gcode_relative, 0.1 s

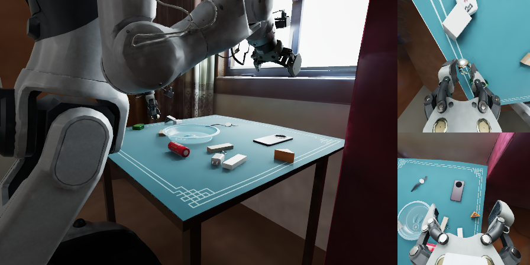R 456 -248 266, 80 12 -58, 14 -99 -2, 121. L 347 365 47, 19 -7 -98, -32 -95 0, 27. Camera -192 -656 259, 61 75 -25, 78 -63 0

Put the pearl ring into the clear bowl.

T2 G91 G1 X1.0 Y-2.4 Z3.0 A0.0 B-0.2 C-0.4 S0.0
